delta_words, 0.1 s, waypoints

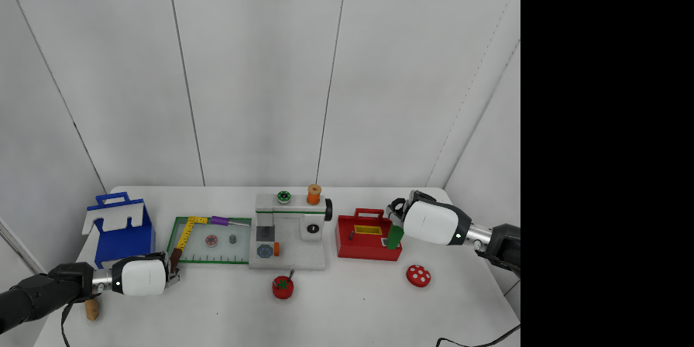R 359 604 527, 8 67 74, -100 3 8, 71, tips -63 106 176, -56 200 166, -41 122 106, -58 127 97, -85 124 93. L -259 767 462, 12 65 75, 99 0 -17, 48, tips -5 118 188, -5 186 181, 5 124 115, 24 130 113, 45 130 116. Camera 828, -1 67 74, 100 1 0

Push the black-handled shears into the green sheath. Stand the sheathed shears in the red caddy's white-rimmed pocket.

R tipaway 0 close 47t500499500i500500500 L left 3 down 2 away 1 tipaway 1 cw 1 close 3t500501500i500499500
